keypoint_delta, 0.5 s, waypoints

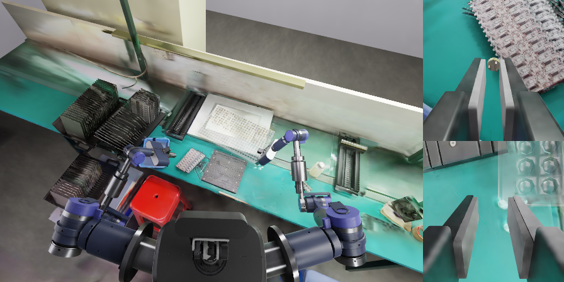R 304 1189 625, -33 94 3, 53 16 83, 20. L -209 1177 656, 57 75 34, 47 4 -88, 9. Camera 1272, 2 84 54, 100 -2 0

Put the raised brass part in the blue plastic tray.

R514541498545515518539502512 L430498544411549478406552457
